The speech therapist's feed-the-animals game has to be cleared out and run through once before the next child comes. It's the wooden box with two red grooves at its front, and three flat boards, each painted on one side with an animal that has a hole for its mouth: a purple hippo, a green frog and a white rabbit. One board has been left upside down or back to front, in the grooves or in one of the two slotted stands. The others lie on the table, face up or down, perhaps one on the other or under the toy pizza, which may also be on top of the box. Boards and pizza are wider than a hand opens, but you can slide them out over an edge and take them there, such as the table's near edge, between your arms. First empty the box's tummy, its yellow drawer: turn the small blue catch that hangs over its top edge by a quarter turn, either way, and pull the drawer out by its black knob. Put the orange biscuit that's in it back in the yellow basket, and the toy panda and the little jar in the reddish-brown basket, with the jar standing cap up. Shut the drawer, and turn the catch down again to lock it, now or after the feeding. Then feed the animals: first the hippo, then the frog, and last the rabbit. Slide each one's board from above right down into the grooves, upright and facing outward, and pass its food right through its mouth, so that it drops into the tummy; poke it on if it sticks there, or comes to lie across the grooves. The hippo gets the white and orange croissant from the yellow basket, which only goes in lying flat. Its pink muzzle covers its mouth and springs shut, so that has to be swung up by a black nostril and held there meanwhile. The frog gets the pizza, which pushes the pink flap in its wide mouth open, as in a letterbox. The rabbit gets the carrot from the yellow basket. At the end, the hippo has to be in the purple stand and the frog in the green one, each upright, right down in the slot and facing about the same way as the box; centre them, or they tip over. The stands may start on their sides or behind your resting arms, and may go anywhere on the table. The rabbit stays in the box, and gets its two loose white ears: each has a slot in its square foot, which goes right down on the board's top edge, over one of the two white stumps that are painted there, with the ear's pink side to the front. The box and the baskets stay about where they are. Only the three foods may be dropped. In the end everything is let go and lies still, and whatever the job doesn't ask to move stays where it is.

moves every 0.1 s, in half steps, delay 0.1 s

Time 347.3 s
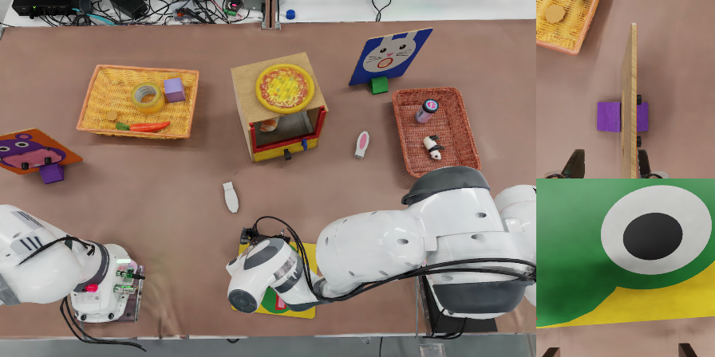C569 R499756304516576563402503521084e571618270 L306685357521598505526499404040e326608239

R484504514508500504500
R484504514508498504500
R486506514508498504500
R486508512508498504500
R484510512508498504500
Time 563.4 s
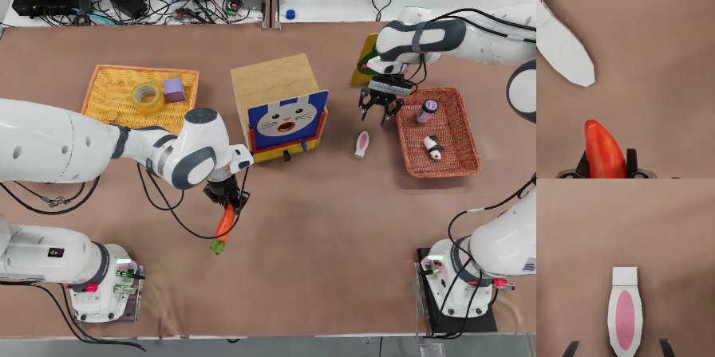C569 R587738390484584448405501531057e629609334 L475730308510594468596482477024e393587288

R504500502 L608532461492462498490
R504502502 L608530467492464498490e545538581
L588524479494472498490
L576522485494476498490
Re516504506 L568518491496480498490
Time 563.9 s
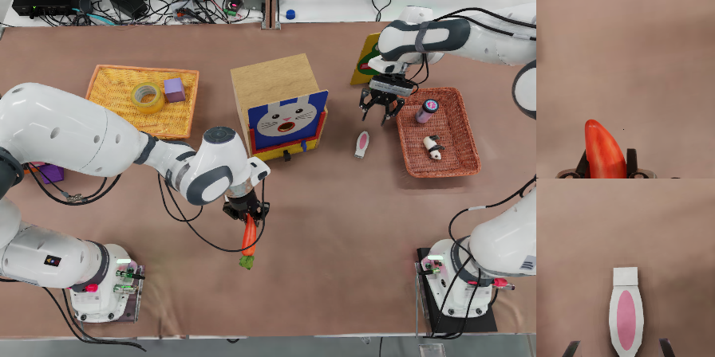C569 R587738390483584448405500532057e631609334 L488735301515593467598482495024e397592299

Re518506506 L562514495498480498490
L558512497500482500490
R502504504 L552512499500486500490
R502508504 L546510501502488500490
R498508502 L542508503502488498490
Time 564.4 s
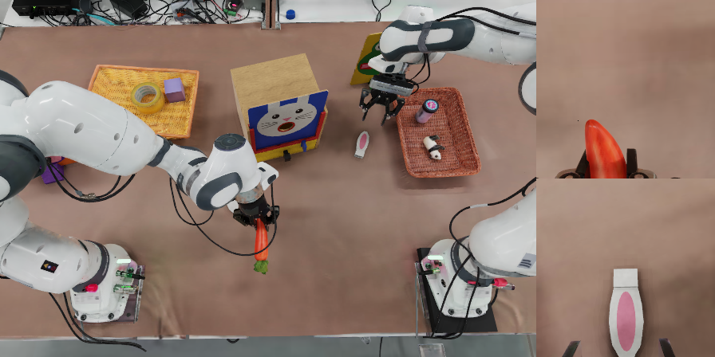C569 R588737390483584449405500532057e633609334 L495738298517593466598483504024e402595303

R496508502 L540506502502488498490
R496506502 L538506502502490498490
R498504504e514508508 L538506502500490498490
R498500504e516506508 L534504504502492498490
R498498506 L530504506502494498490
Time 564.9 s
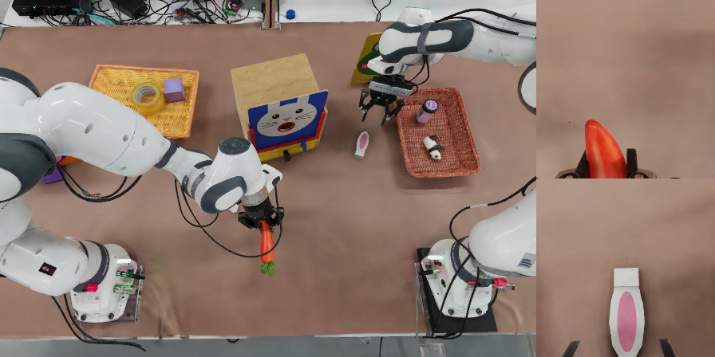C569 R587739390484584448405501531057e634610335 L498739297519592466598483509024e404597305

R500498506 L526502506502494498490
R502498506 L524500508502494498490
R498500504 L522498508502496498490
R496500502 L522498508
L518500506
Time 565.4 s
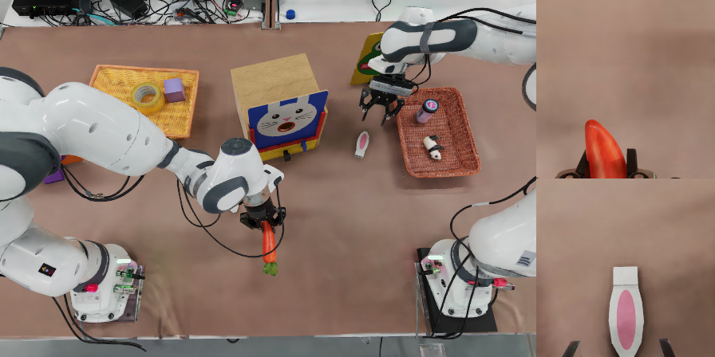C569 R587738390483584449405500532057e635610335 L500740297519592467598483510024e405597305

L514500502
L506502500
hold
hold
hold
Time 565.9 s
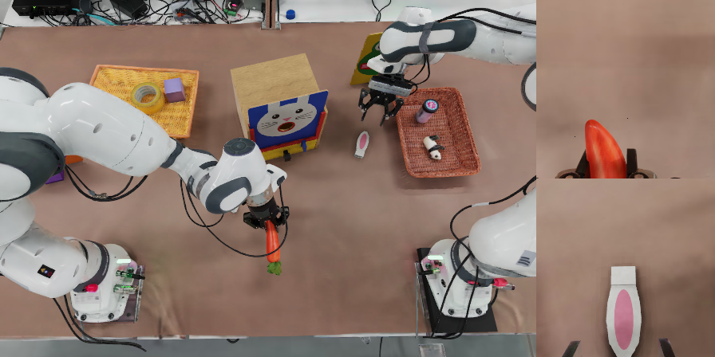C569 R587739390483584449405500532057e635610335 L502740298520592467598483511024e407599306

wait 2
R498512490 L498526502
R496526480 L498556500
R492540472 L498576498
R490550466 L500586494
R488556462502502498500 L502572492
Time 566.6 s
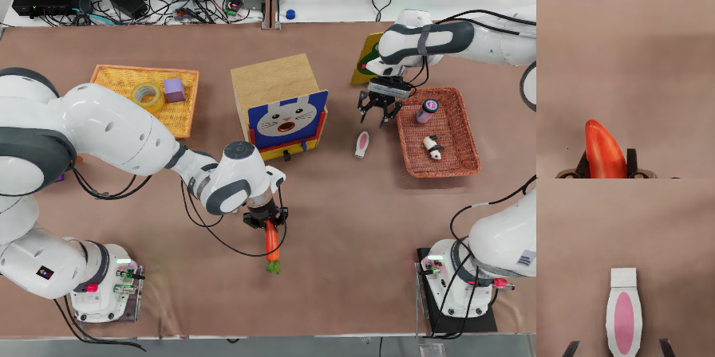C569 R586742388482583447405500532057e635612336 L501748298520593468598483510024e409602309

R488552462 L506552494
R492538470e508500500 L508528498
R494532472e510500500 L506510500
R494526476 L504500502
R498524478 L502496502
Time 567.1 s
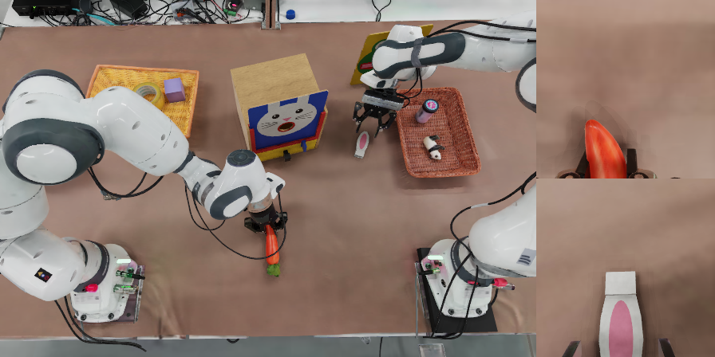C569 R584749384483583447405501532057e635614338 L502755298520592467598483511024e414607314

R500522480
R500522480
R500522480
R500522480
R500522480
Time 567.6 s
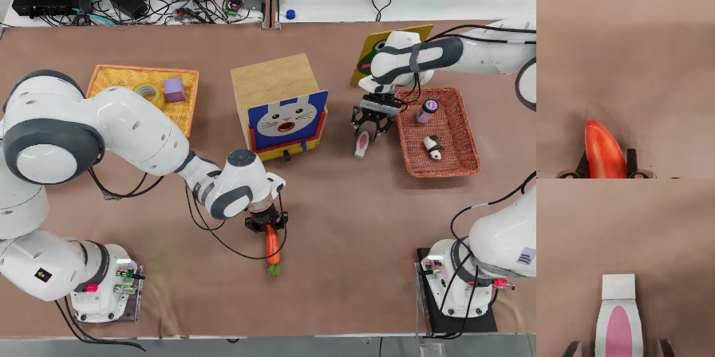C569 R583752382483583447405501532057e636615339 L502755298520592467598483511024e414607314

R500516482
R502512486e510496496
R502508488e510494496
R502506490
R504506490
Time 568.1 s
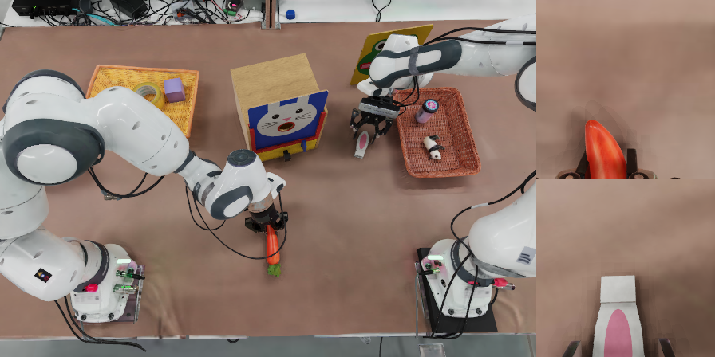C569 R583754381483583447405501532057e636615339 L502755298520592467598483511024e414607314

R504506490
R504504490
R504502492
R504498494
R502494498
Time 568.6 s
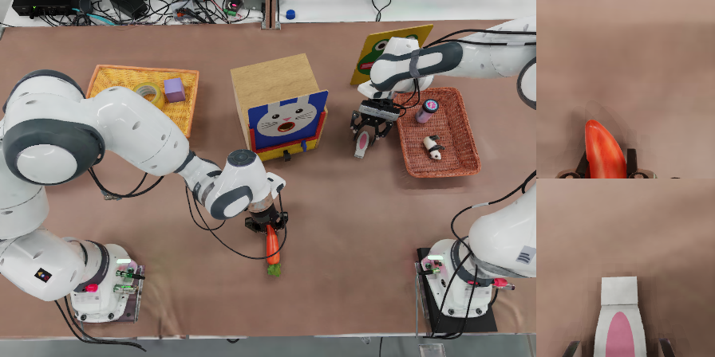C569 R583756380482584448406500533057e637615339 L502755298520592467598483511024e414607314

R502494500
R502492500
R504492500
R504494500
R504494500 L496502498
R502496498 L496502498
L496502498
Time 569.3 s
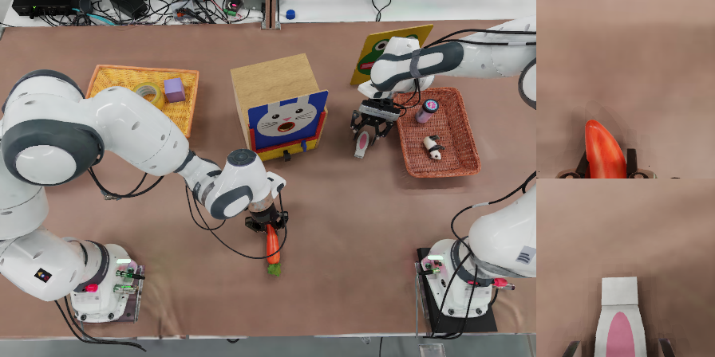C569 R583755380483584449406500533057e637615339 L502754298520592468598482511024e414607313

hold
hold
hold
hold
hold
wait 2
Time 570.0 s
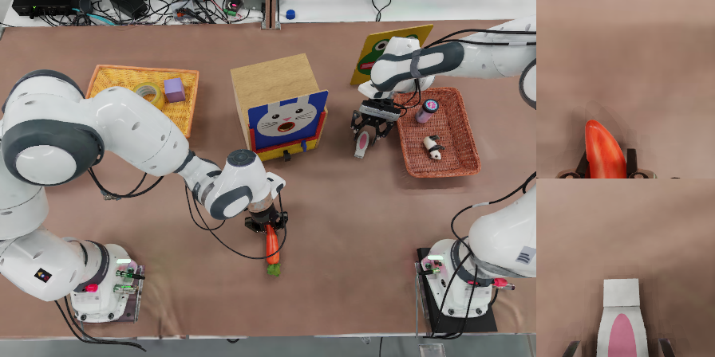C569 R583755380483584449406501533057e637614339 L502755298520592467598483510024e414607313

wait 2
R500502500500502500460 L500498500500498500540
R500500500500502500460 L500498500500498500540
R500500500500500500460 L500498500500498500540
R500500500500500502460 L500498500500498500532
R500502500500500502460 L500498500500498500520
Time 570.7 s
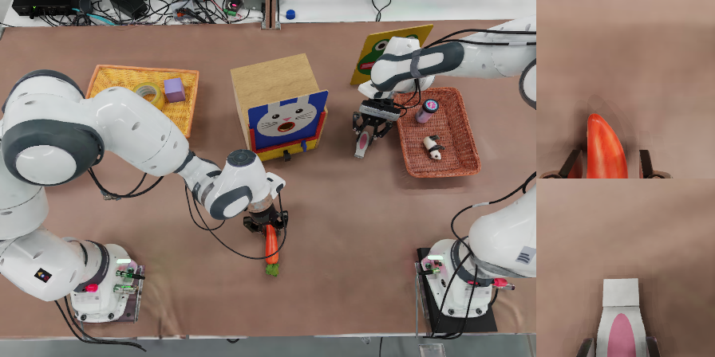C569 R583755380483584449406501533039e637614339 L502755298520592467598483510049e414607313

R500502500500500502460 L500498500500498500509
R500502500500500502460
hold
hold
hold
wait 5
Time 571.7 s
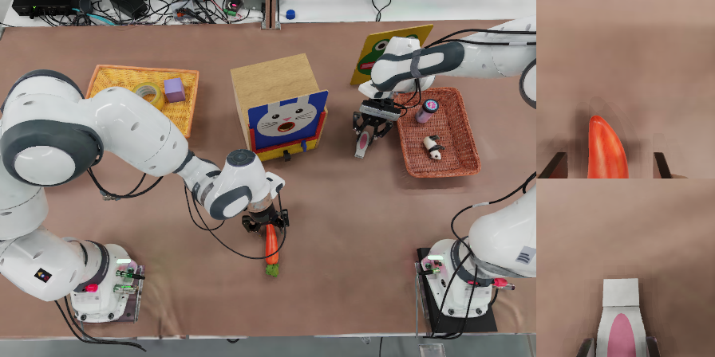C569 R584755380483584449406501533039e637614339 L501755298520592468598483511064e413606313

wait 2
L496472508
L490444516502500500500
L486436518
L482434506516500506500
L480438492528500510500
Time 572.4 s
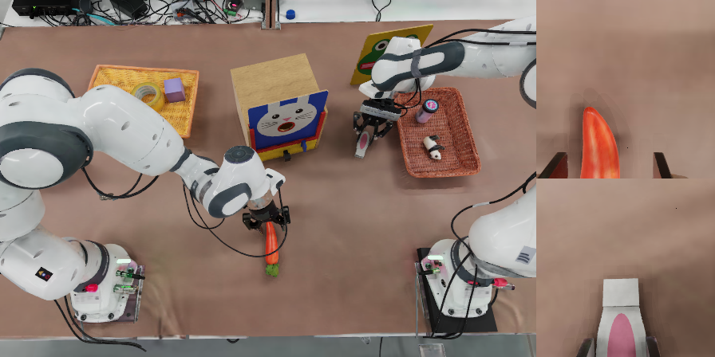C569 R584754380482584449406500533039e637614339 L502749300522593470597481512064e412603309

L484456470540500514500
L493468458548500517500
L499478456550498515500
L504484460550498513500
L506490464550498513500
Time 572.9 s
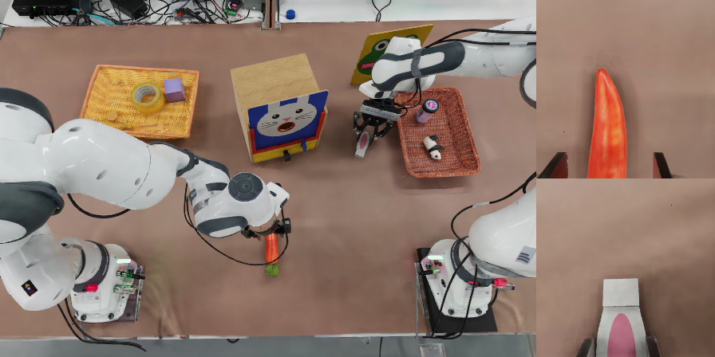C569 R584754380482584449406500533039e637614339 L501742291513599497599487510064e412595289

L504494470550498515500
Re510504504 L504496476550496517500
Re510504504 L512494482552496517500
L520492486554496517500
L524494486554498515500
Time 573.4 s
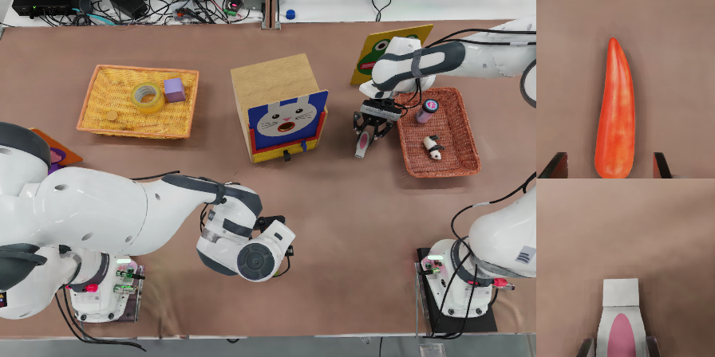C569 R584754380482584449406500533039e637614339 L500740282506597523599492510064e413594276

L526502498540500510500
L530510500538500510500
L530518508536498512500
R502502504 L532518510536498512500
R504502506 L534520510530500508500
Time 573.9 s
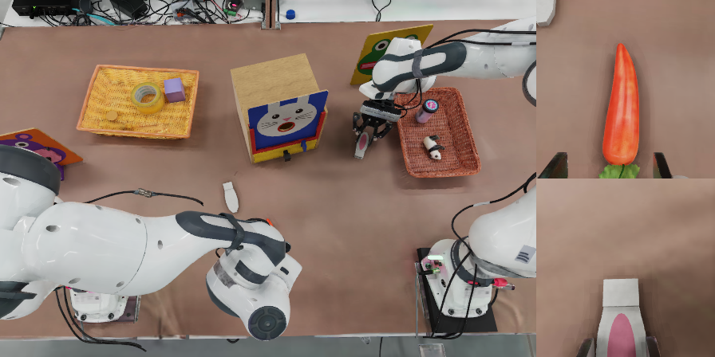C569 R583754379481584449406499533039e638614339 L500736275498589545599497510064e416595268

R504502506 L534520508528500506500
R504502506 L532518510526500506500
R504502506 L530514510528500508500
R504502506 L532512508528500508500
R504502506 L534512506530500506500
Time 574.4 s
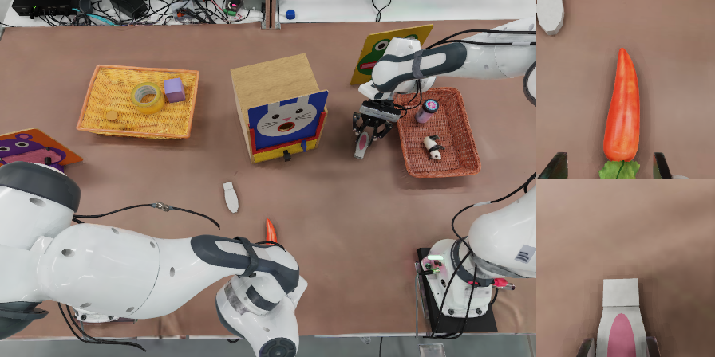C569 R583754379482584449406500533039e638614339 L500737273495584554599499511064e420598264

R504502506 L534514508524502506500
R504502506 L532518512520502504500
R502502504 L530518518514502502500
L528516522512502502500
L526514524512502502500
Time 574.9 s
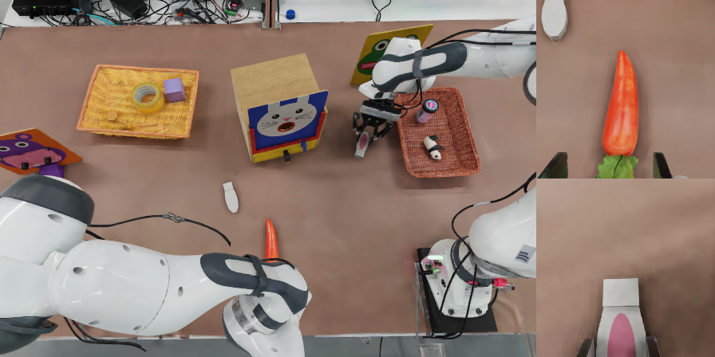C569 R583754380482584449406500533039e639614339 L501737271493580559599500511064e423601261

L526512524512502502500
L524514518510500502500
L518514512
L510510506
L504504502
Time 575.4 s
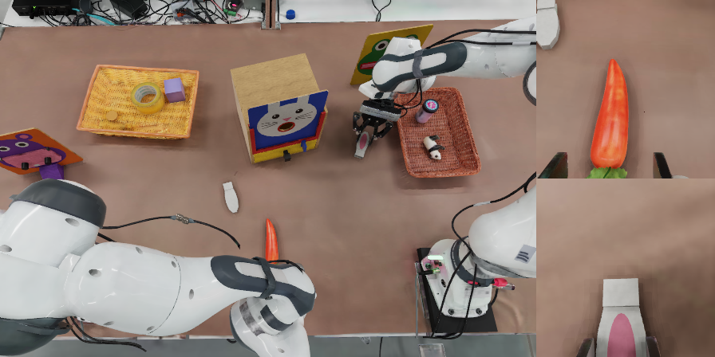C569 R583754380482584449406500533039e639614339 L504739274493577564599501511064e426603261

hold
L496492500
L496492498
L496492498
L494492500
L494492500
L494492500
L494492500
L494494500
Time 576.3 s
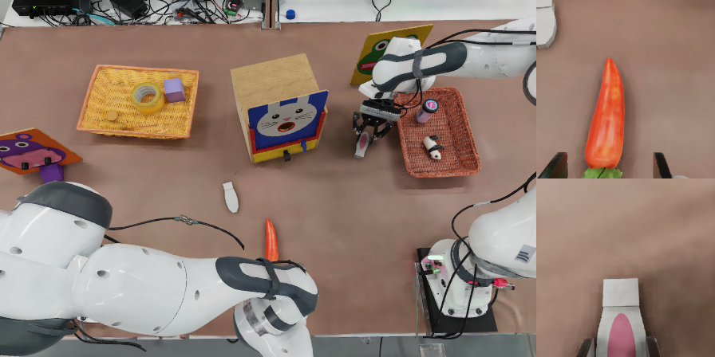C569 R583755380482584449406500533039e639614339 L505739274492577564599500511064e427604261

L494496500
L492500498
L492502498
L492502500
L496502500
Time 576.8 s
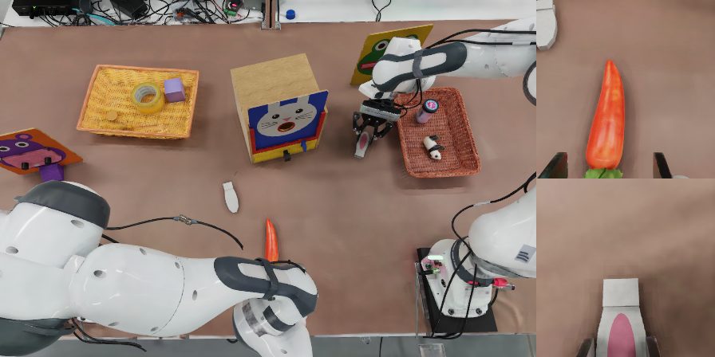C569 R583755380482584449406500533039e639614339 L505738274493576564599500511064e427604261

hold
hold
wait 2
L490518504498512500500
L478536510498524500500
L478550520498524498500
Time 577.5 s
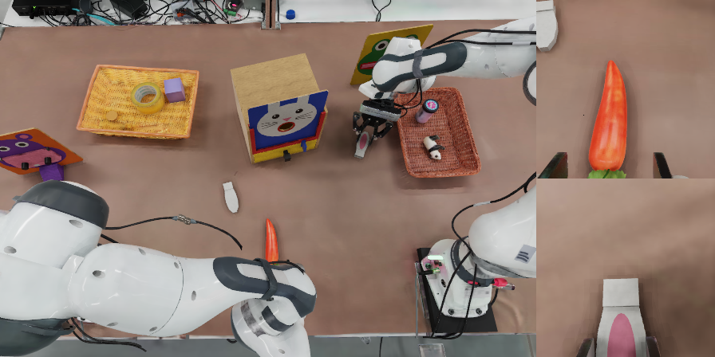C569 R583755380482584449406500533039e639614339 L504739274494576565600501508064e426604261

L480556530498518498500
L490540528496508498500
L500536530
L508534528
L512536526
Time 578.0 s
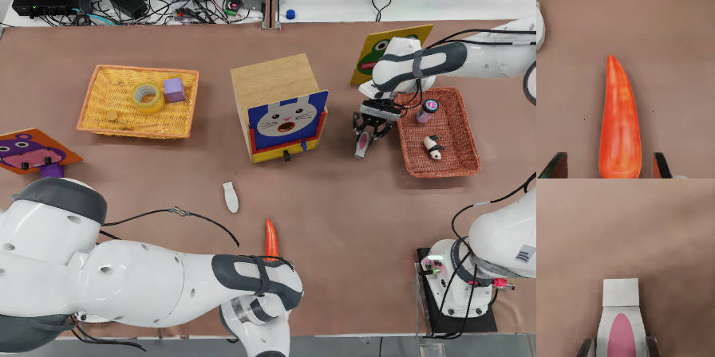C569 R583755380482584449406500533039e639614339 L500746278500576565600501500064e426603262

L510538522
L512538518
L512540516
L512540514
L512540514
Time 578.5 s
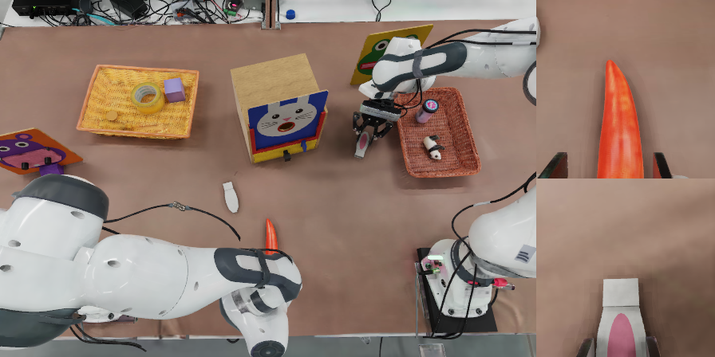C569 R583755380482584449406500533039e639614339 L500748281500577564600500499064e427604263

L512540516
L514538514e524524492
L514534510e522522492
L514528508
L512524502
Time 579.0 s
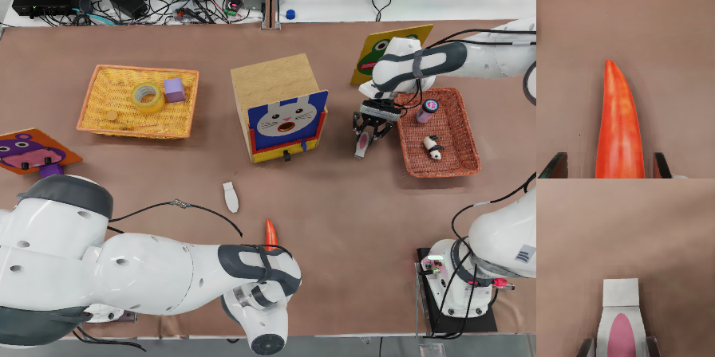C569 R583755380482584449406500533039e639614339 L500751284500577564600500500064e429605263

L512522498
L512522498
L512520500
L512514500
L514508500
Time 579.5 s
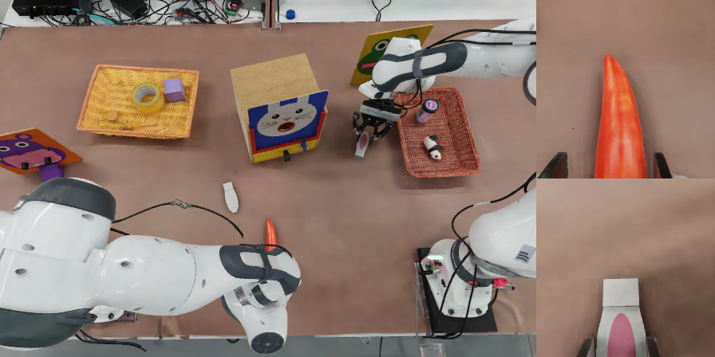C569 R583755380482584449406500533039e639614339 L500753284500577563600500499064e430606262

L512502500
L508498500
L504498500
hold
hold
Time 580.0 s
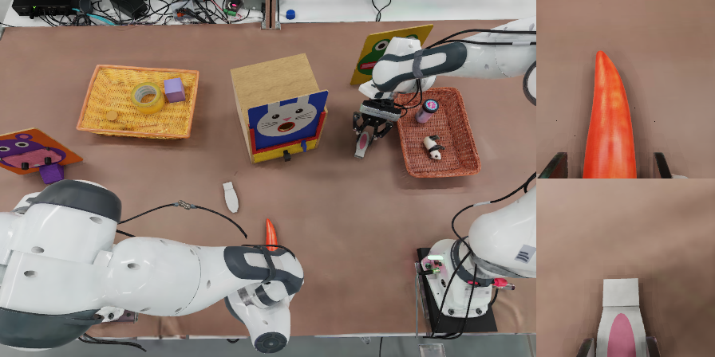C569 R583755380482584449406500533039e639614339 L501754284501577563600500499064e431607262

L498498502
L498498502
L498498502
L498498502
L498498502
L498498502
L496498502
L496498502502500502460
L496498502502500502460
L496498502502500502460
L498498500500500500460
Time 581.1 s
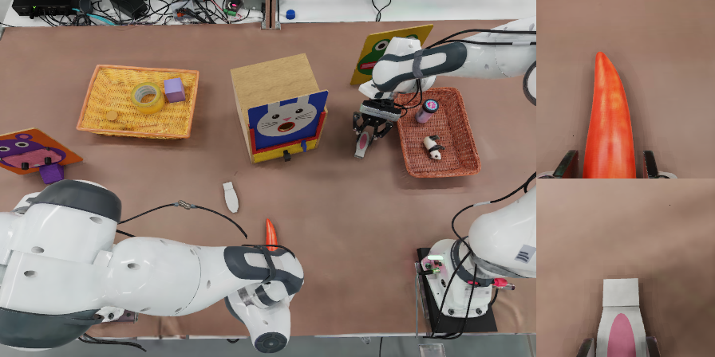C569 R583755380482584449406500533039e639614339 L501754284501577564600500499042e431607262

L498498500500500500465
L498498498500500500469
L498498498500500500469
L498498498500500500469
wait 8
L498466502
L500432502
L506402512
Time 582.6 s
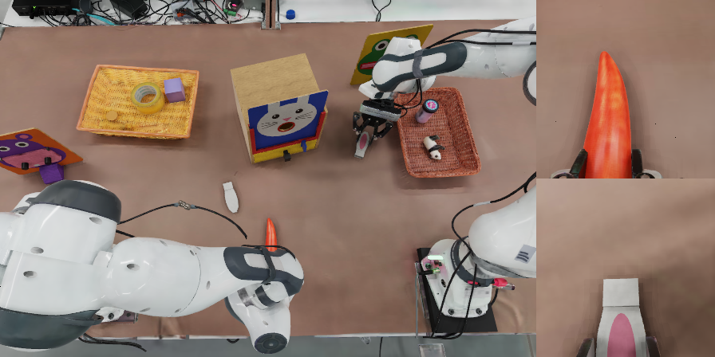C569 R583755380482584449406500533039e639614339 L502752284501576565600499499031e429606262

L508382520498498502490
L515382546496492504490
L523390570494488504490
L531414584494486504490
L539436586492486504490
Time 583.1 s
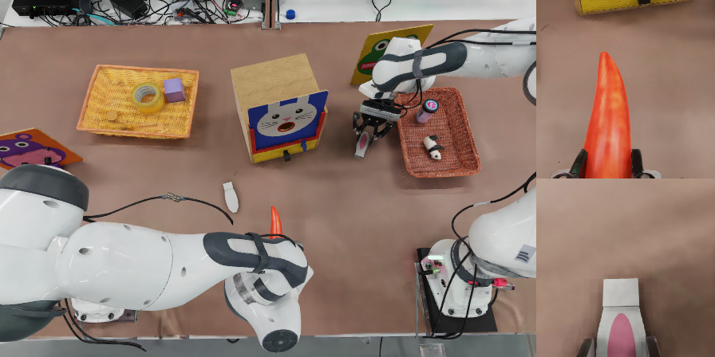C569 R583755380482584449406500533039e639614339 L506733291499575566600498503031e422600265

L545452581494486504490
L547460575494486504490
L551462571494486504490
L553464571494488504490
L557468573494488506490
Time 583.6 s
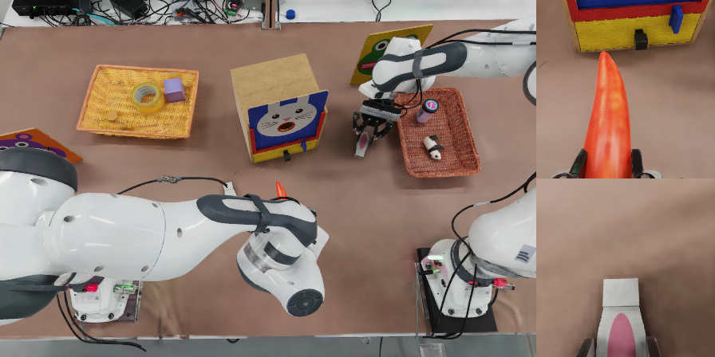C569 R583755380482584449406500533039e639614339 L513721308493576565599498513031e421598270

L559472575494488506490
L559478571494488506490
L551490553496490504490
L545496543496492504490
L542498537494494504490
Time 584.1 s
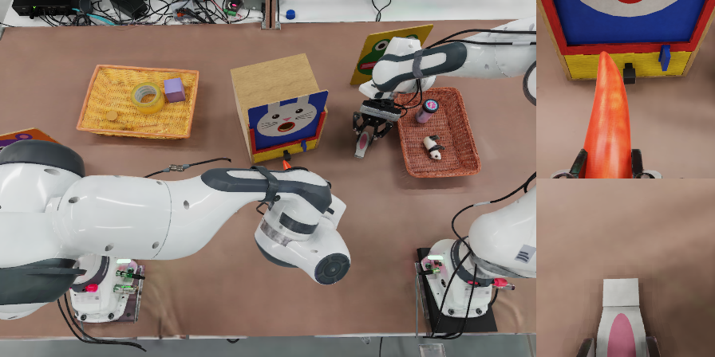C569 R583755380482584449406500533039e639614339 L519714320488576564598498521031e424600273

L540498532494494504490
L536496532494496504490
L534498530494496504490
L530502524494498504490
L528504520494498504490
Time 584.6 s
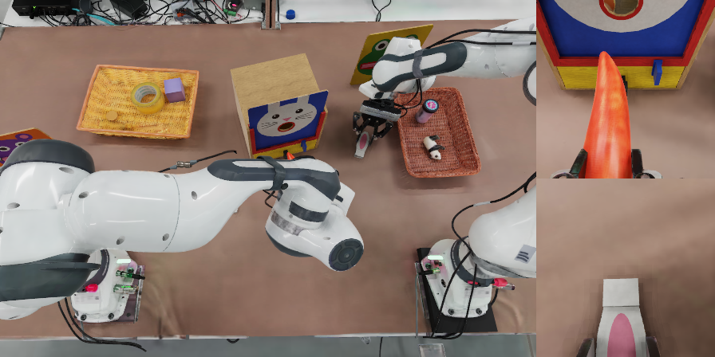C569 R583755380482584449406500533039e639614339 L523711325486576564597498524031e426602275

L528504520494498504490
L526504520494498504490
L526504520494498504490
L524508516494498504490
L522510510494500504490
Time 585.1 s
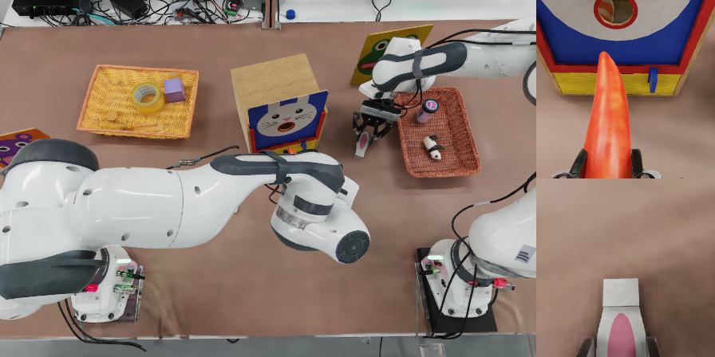C569 R583755380482584449406500533039e639614339 L524710327485575564597498526031e427603275

L520512506494500504490
L518512504494500504490
L516512504494500504490
L516512504494502504490
L516510506494502504490
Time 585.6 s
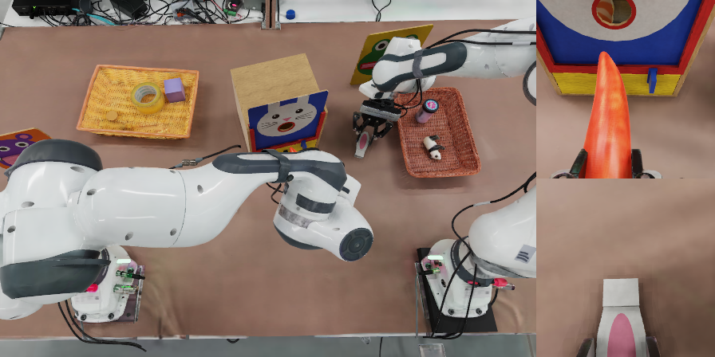C569 R583755380482584449406500533039e639614339 L525710328484576563597499526031e428604276

L512508506
L506504504
hold
hold
L496496496
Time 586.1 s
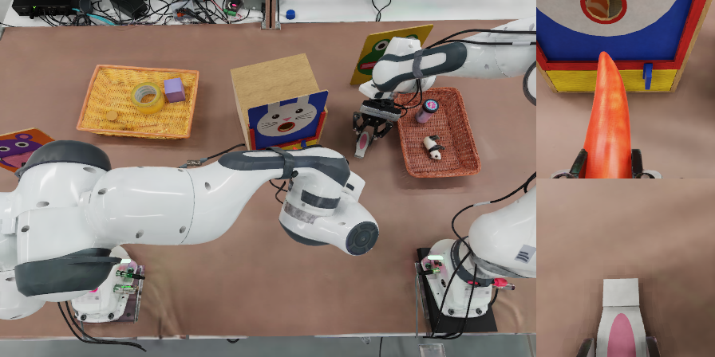C569 R583755380482584449406500533039e639614339 L527711329483577562597501526031e430606277

L496496496
L496496496
L496496496
L496496496
L496496496
L496496496
L496496496
L490498526500494498490
L483500558500490498490
L481500570500488498490
L481502584500488498490
L483504588500492498490
L487504584
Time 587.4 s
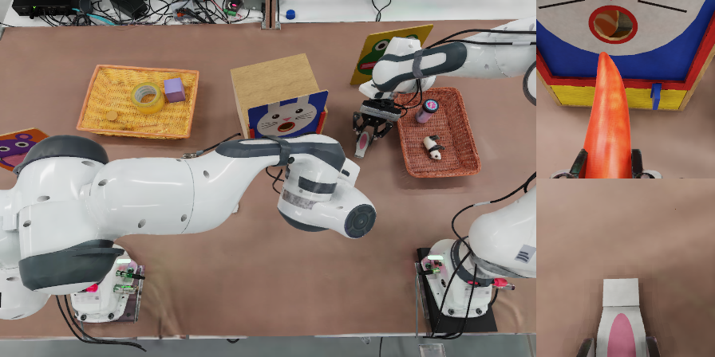C569 R583755380482584449406500533039e639614339 L523711339479576561595501532031e430606279

L489504580
L491504572
L487504566
L485504562
L481504562
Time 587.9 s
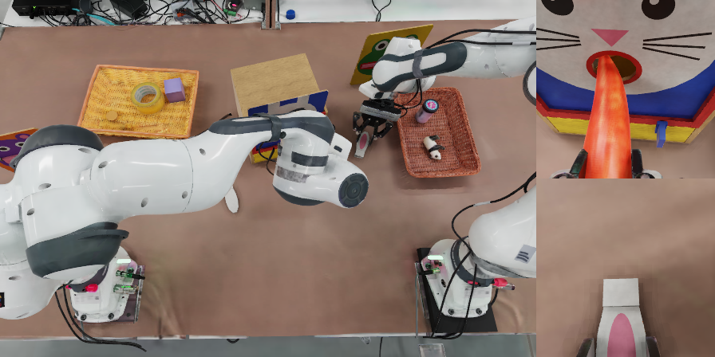C569 R583755380482584449406500533039e639614339 L519710351477577560594502534031e429606283

L479504560
L477504556
L484504540502504496490
L486502534502504496490
L488500530502506496490
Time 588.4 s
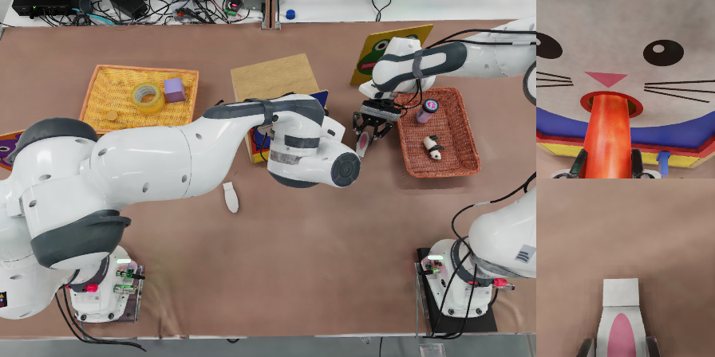C569 R583755380482584449406500533039e639614339 L516710361476577559594502535031e429606286

L490500530502506496490
L490500526502506496490
L490500526502506496490
L490500524502506498490
L490500526502508498490
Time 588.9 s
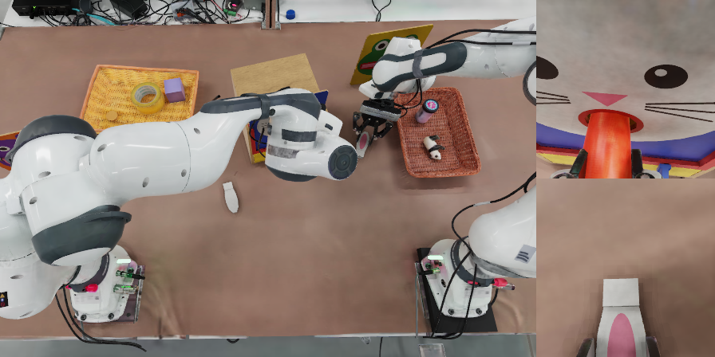C569 R583755380482584449406500533039e639614339 L515710364476577559594502535031e428606287

L490500528502506496490
L492500526502506496490
L492502520502506496490
L494502514502506496490
L494502510502506496490
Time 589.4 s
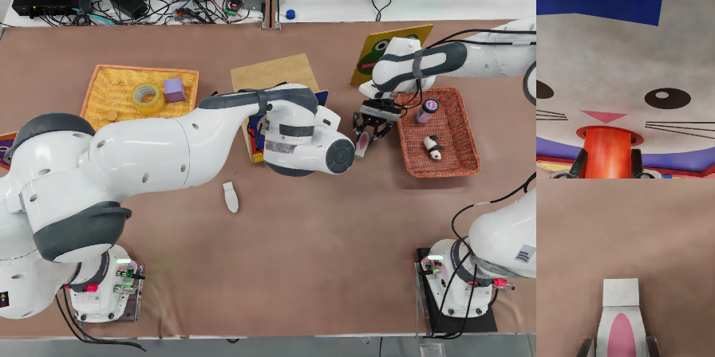C569 R583755380482584449406500533039e639614339 L514710366477577559594502535031e428606288

L496502510502506498490
L494502510502506498490
L494500508502506498490
L494500506
L496498502
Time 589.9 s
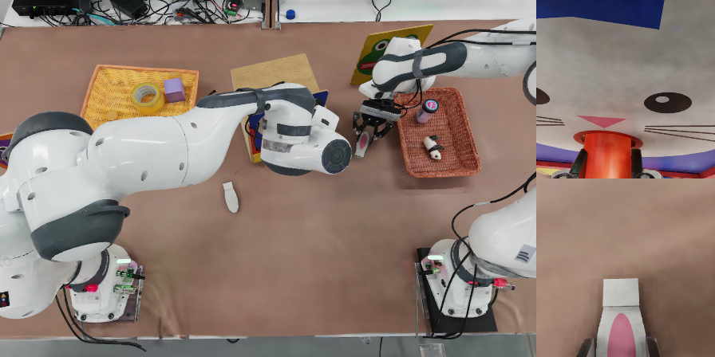C569 R583755380482584449406500533039e639614339 L514710367479577560594501533031e427605288

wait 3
L504502500
L504502500
L504502500
L504502500
hold
hold
L504502500502498500521
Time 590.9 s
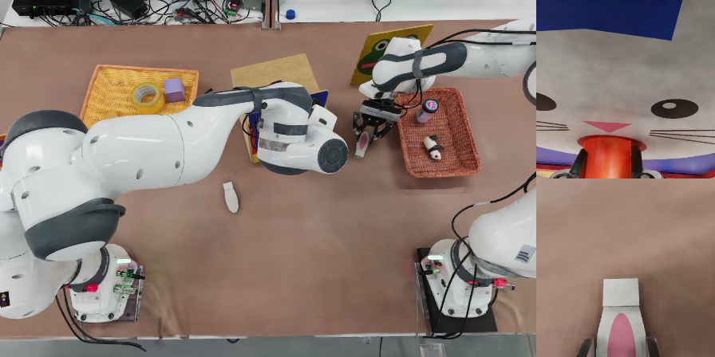C569 R583755380482584449406500533039e639614339 L513710367479577560595500532031e426605288

L504502500502498500521
L504502500502498500521
L504502500502500500516
L502502502500500500505
hold
